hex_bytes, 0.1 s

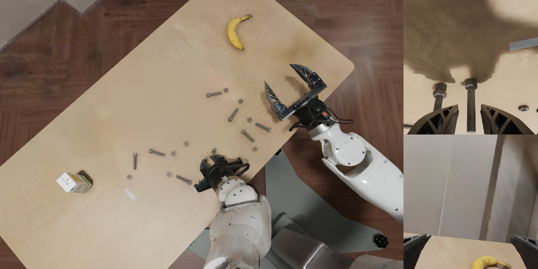R 206 710 323, -62 -11 78, 78 -16 60, 79. L 8 851 121, -35 76 56, -85 -1 -53, 20. Camera 892, -1 97 23, 100 1 0

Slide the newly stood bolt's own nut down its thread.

8008008008008008000007D07FD7C4800800800BA8
